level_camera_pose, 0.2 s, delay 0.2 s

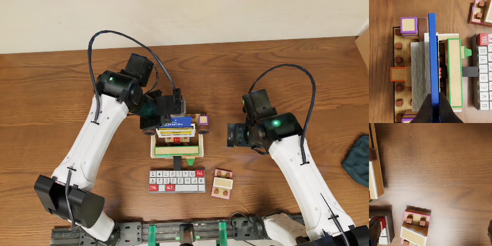R 179 730 224, -5 98 20, 100 6 -4, 91. L -59 679 267, 49 87 1, 3 -1 -100, 5. Camera 911, -1 94 35, 100 1 0
R545682306495598520600506496091 L485670317549587501503499400005

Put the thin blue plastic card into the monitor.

R545682306495598520600506496092 L486673317549587497502495400000
